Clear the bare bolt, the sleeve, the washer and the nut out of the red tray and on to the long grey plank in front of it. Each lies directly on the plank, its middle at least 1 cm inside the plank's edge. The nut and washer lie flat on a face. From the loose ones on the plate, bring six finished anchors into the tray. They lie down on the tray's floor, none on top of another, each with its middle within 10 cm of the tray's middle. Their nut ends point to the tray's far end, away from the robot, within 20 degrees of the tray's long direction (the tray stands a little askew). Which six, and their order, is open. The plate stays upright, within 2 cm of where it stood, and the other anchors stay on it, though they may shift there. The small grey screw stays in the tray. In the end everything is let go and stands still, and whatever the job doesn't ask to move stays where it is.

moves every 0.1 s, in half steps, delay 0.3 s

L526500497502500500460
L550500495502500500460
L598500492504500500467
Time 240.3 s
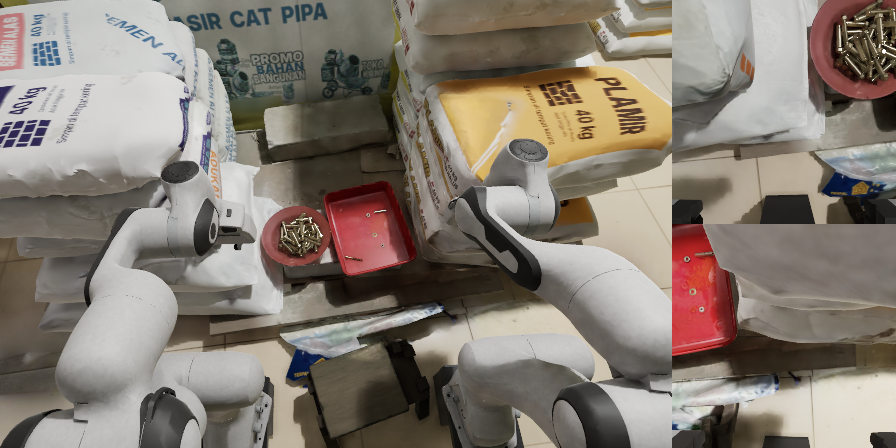C560 R587727376498600501600502505078e592642260 L427731367500600495600500501078e431642255

L637500486506498497488
L664510493510500497505
L675520500510500499500
L663546523510500499500
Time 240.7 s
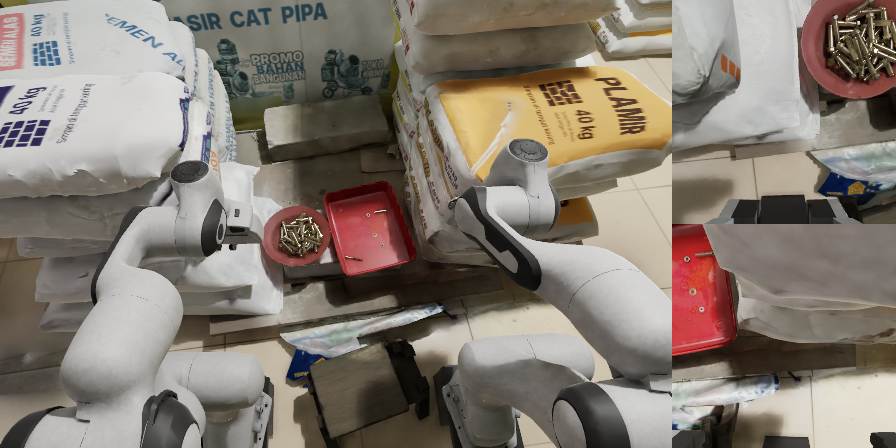C560 R587727376498600501600502505078e592642260 L437731367499600496600501500026e431642255

L652570547508502497500
L642594572506502495500
L640608588502502496500
L643612596497502494500
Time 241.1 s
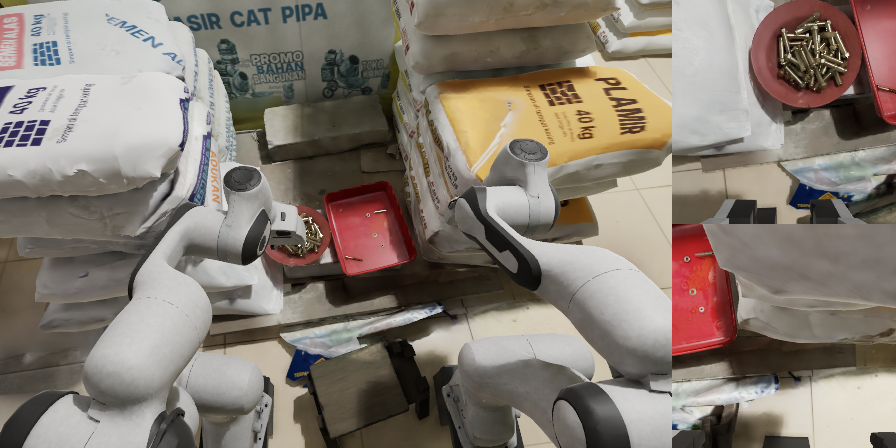C560 R587727376498600501600502505078e592642260 L458732368498600504600502498026e431641257

L645612600498504496500
L643610604500504498500
L642608606502504498500
L639608604502504496500
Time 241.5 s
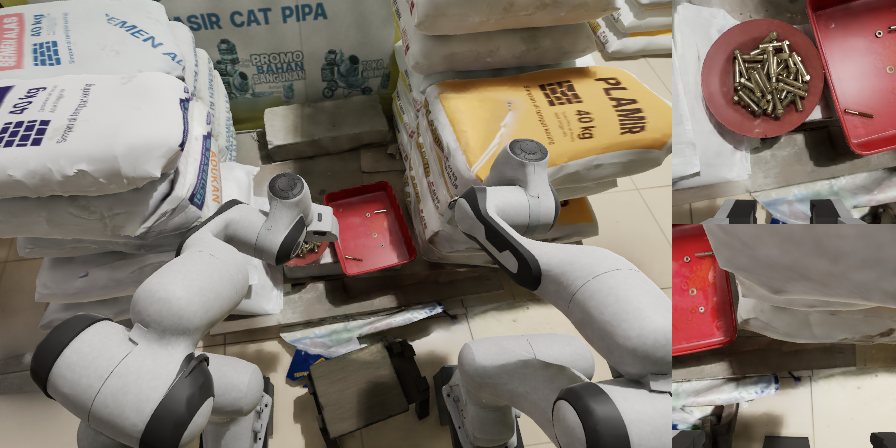C560 R587727376498600501600502505078e592642260 L480746379500599510600501495026e437637281

L639608604502504496500
L639608602504504496500
L643608602504504496500
L641616598504504498500
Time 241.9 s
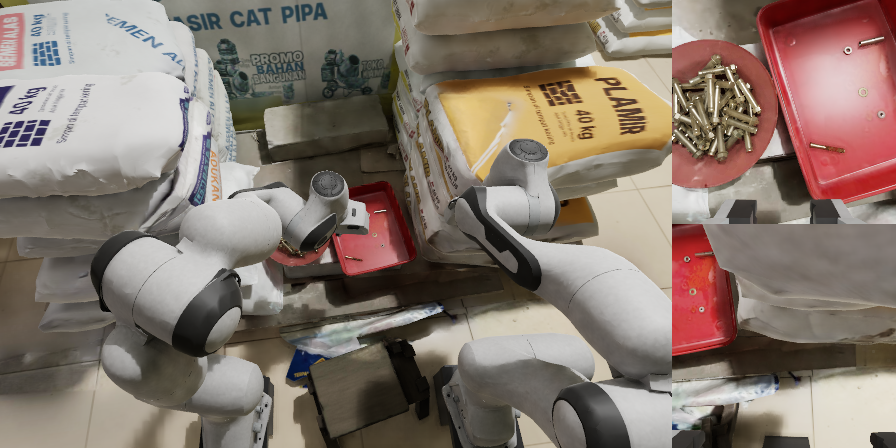C560 R587727376498600501600502505078e592642260 L497757391500599514600502492026e442639307

L637622597506504497500
L609632581506504499500
L583640566
L549622545
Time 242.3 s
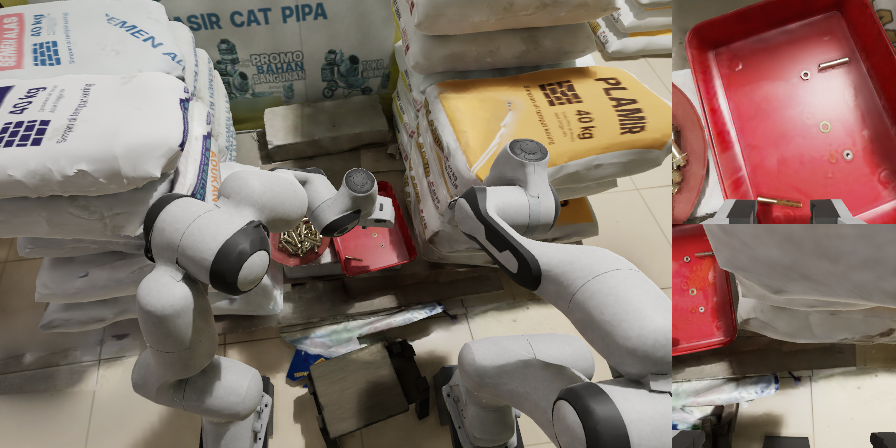C560 R587727376498600501600502505078e592642260 L519772405502599516599500488026e451652332

L527600529
L512560521
L508530515
L505508512
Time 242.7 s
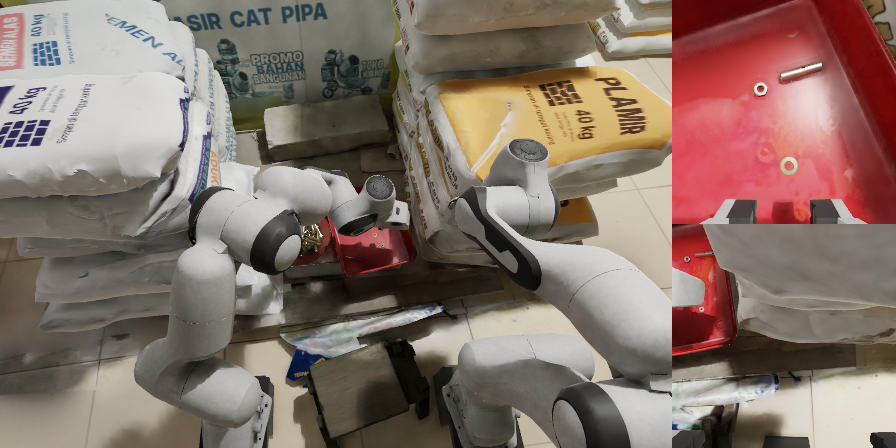C560 R587727376498600501600502505078e592642260 L529790411503599517599500487026e460665343

L505502510
L505504506
L502506504
L502506502
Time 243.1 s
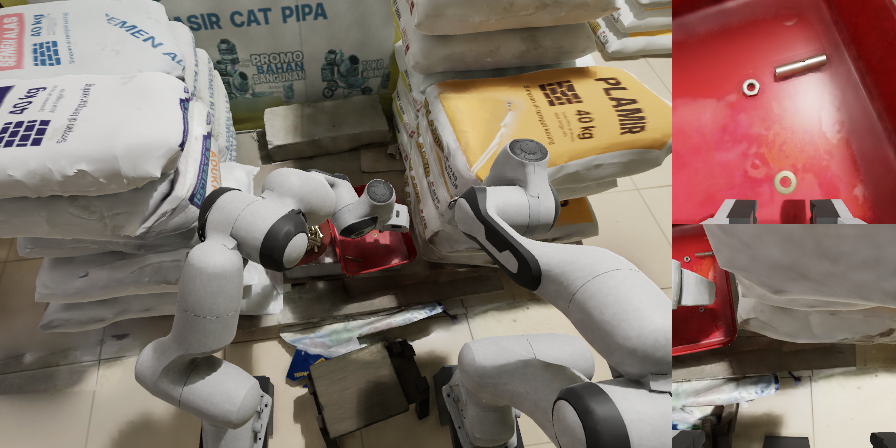C560 R587727376498600501600502505078e592642260 L529793413503599517599499487026e462669346

L502506502
L502506502
L500504504
L500504504
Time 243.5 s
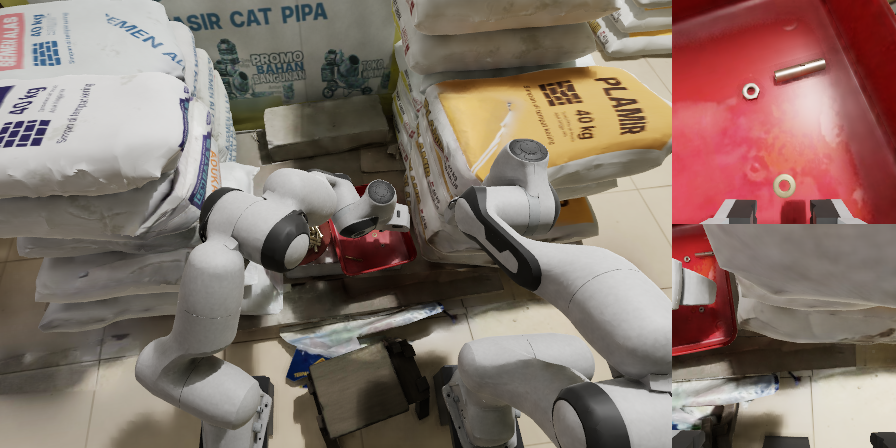C560 R587727376498600501600502505078e592642260 L529793413502598518599500487026e462669345

L500504502
hold
hold
hold
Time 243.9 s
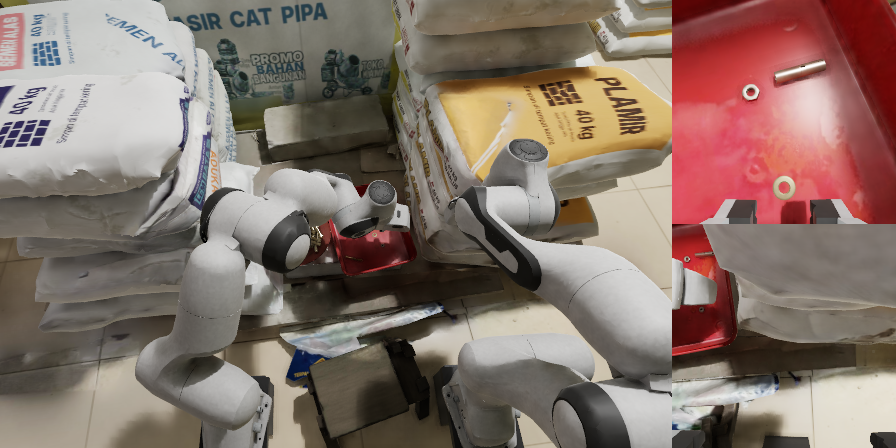C560 R587727376498600501600502505078e592642260 L529794413502598519599500488026e462670346

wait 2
L500518504
L499540506
L499550510
L501554510
L503542510
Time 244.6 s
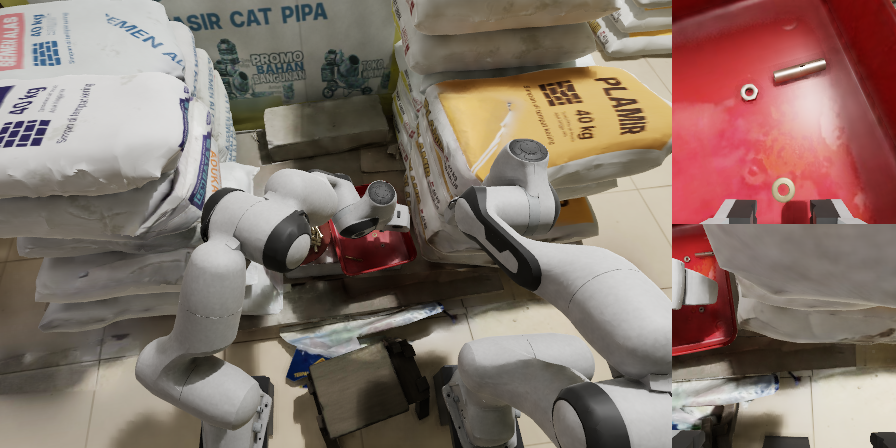C560 R587727376498600501600502505078e592642260 L529795413502598518599500487026e463671346

L507528507
L507516505
L505506506
L502504504
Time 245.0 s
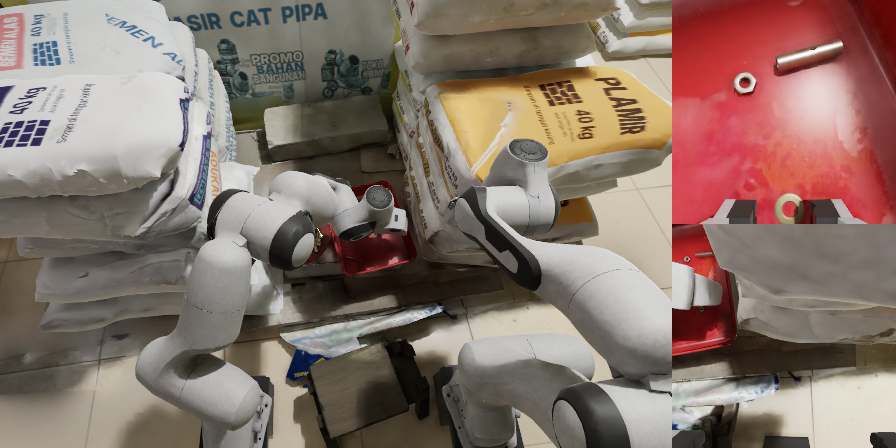C560 R587727376498600501600502505078e592642260 L529803414503598518599500487026e464675349

L502504504
L502504502
L502506502
L502508502
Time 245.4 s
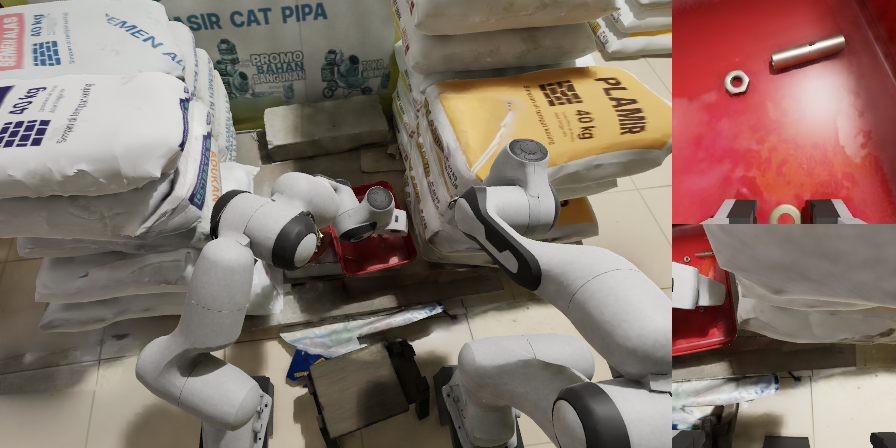C560 R587727376498600501600502505078e592642260 L529804415503598518599500487026e465677349

L502508502
L502508502
L500508502
L500508502
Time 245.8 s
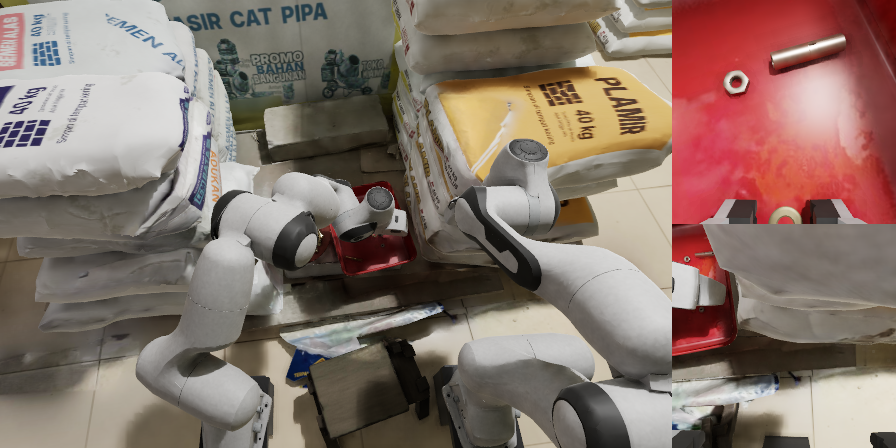C560 R587727376498600501600502505078e592642260 L529804415502598518599500487026e465677349

L500508502
L500508502
L500508502
L500508500
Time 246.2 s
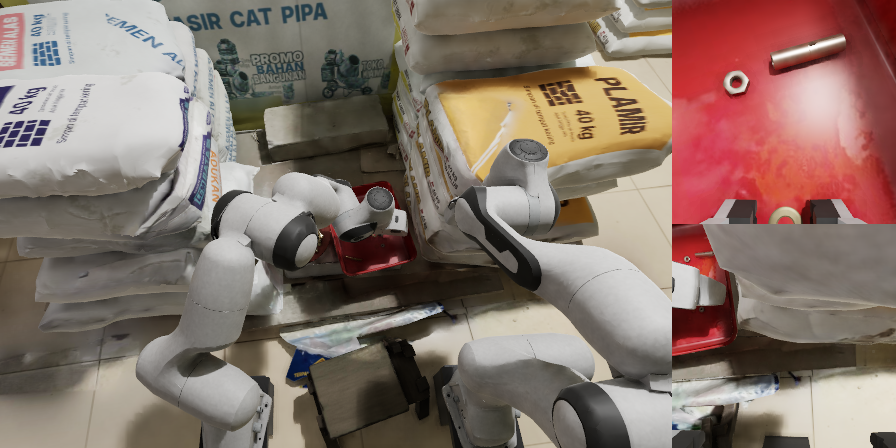C560 R587727376498600501600502505078e592642260 L529804415502598518599500487026e465677349

L500508500
L500508500
L500508500500500500495
L500508500500500500495
L500508500500500500495
L500508498500500500495
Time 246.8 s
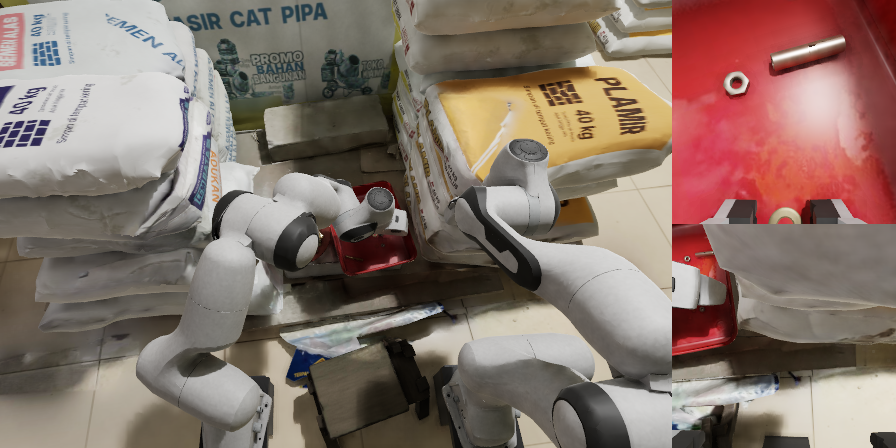C560 R587727376498600501600502505078e592642260 L530804415502598519599500487025e465677349

L500508498500500500495
L500508496500500500495
L500508496498500500495
L500508496498500500495
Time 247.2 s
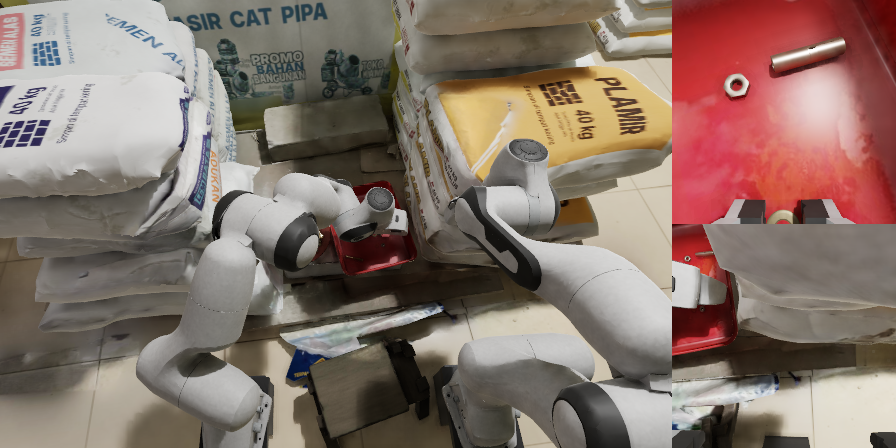C560 R587727376498600501600502505078e592642260 L530804416502598519599500487016e466677349

L500508496498500500495
L500508496498500500508
L498508496
L500508496
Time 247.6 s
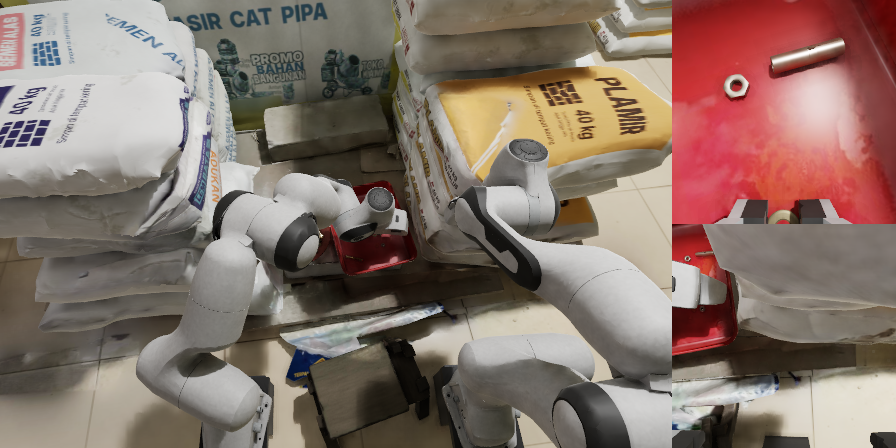C560 R587727376498600501600502505078e592642260 L530804416503598519599500487015e466677349

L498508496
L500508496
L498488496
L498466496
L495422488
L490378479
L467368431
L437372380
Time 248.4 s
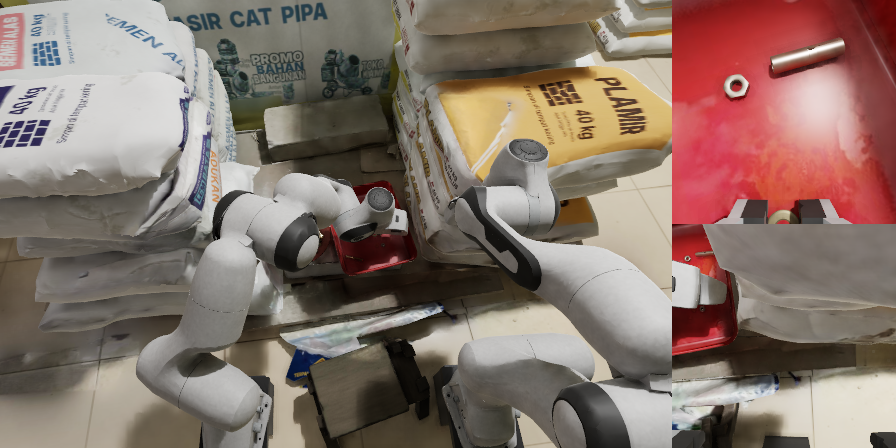C560 R587727376498600501600502505078e592642260 L530804416503598520599500487015e465676348

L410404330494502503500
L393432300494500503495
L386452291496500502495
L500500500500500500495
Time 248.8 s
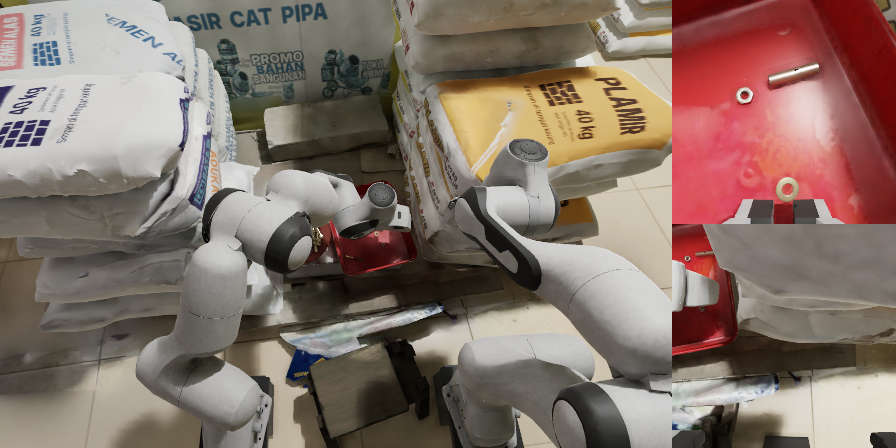C560 R587727376498600501600502505078e592642260 L528792409504598521599499486010e462667343

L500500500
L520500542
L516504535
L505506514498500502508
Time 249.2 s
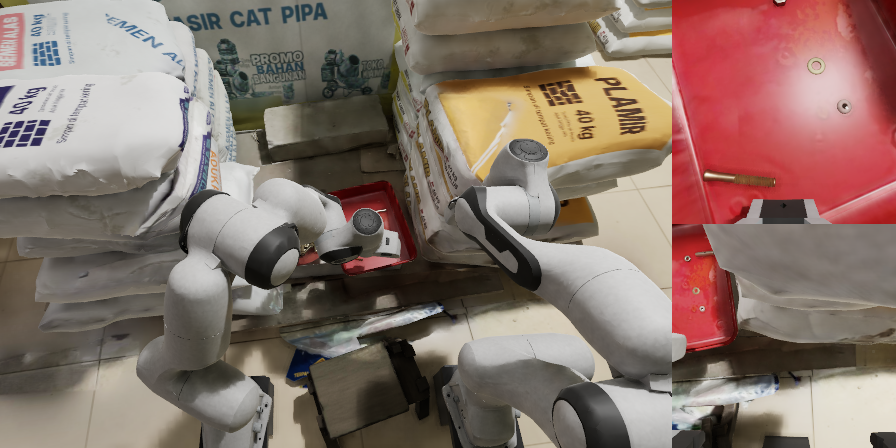C560 R587727376498600501600502505078e592642260 L520790390504598518599499486000e459657334

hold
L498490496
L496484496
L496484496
